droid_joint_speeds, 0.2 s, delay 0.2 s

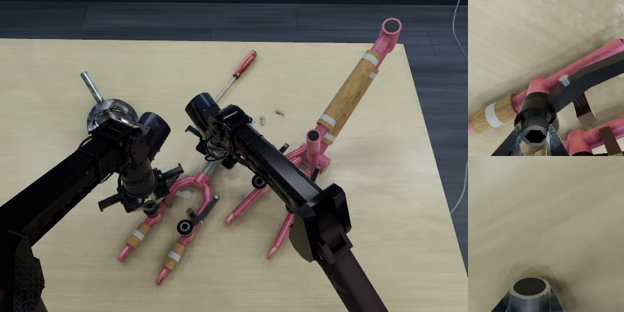R joints 37 150 144 -65 9 67, 473 27 19, 31 6 -95, -49 -84 -22, 25. L joints -24 106 85 -69 -2 -51, 320 169 80, -1 1 -100, 47 -88 -2, 20. Camera -11 -6 849, 50 0 -86, 0 -100 0

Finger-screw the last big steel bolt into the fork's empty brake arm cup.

[0.00, 0.00, 0.00, 0.00, 0.00, 0.00, 1.00, -0.02, 0.01, 0.00, 0.00, -0.03, 1.97, 1.00]
